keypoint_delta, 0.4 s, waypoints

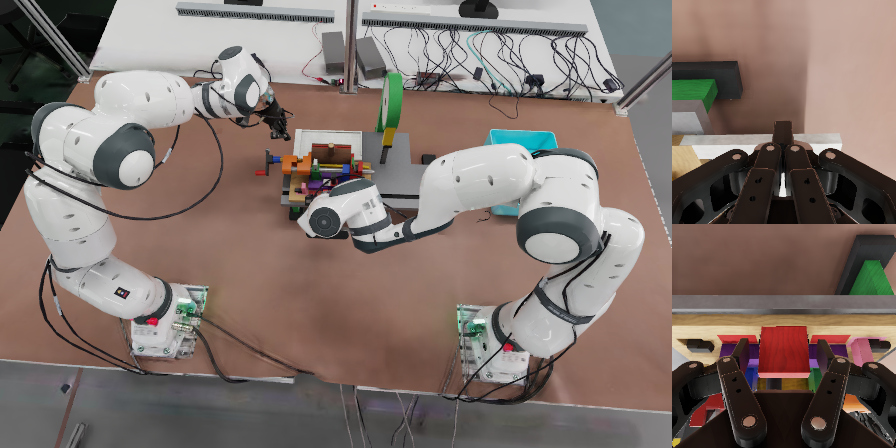R -14 944 517, 2 78 62, -100 0 3, 64. L -166 955 759, 31 95 -2, 6 0 100, 1. Camera 1113, 1 91 41, 100 -1 0

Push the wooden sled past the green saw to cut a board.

R500500500504500499495500500 L502514496500500499502500508
